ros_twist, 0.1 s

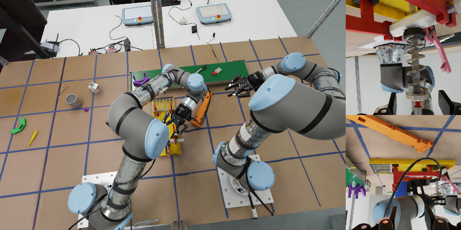R 434 -348 216, -12 90 -43, -99 -13 1, 38. L 256 3 163, -72 67 -21, -69 -73 4, 57. Camera -36 -11 1019, 42 -3 -91, -11 -99 -2

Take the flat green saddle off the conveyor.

right_twist: {linear: {x: 0.000, y: 0.000, z: 0.000}, angular: {x: 0.00, y: 0.00, z: 0.00}}
right_gripper: {position: 0.038}
left_twist: {linear: {x: 0.016, y: -0.015, z: 0.004}, angular: {x: 0.00, y: 0.00, z: 0.00}}
left_gripper: {position: 0.058}
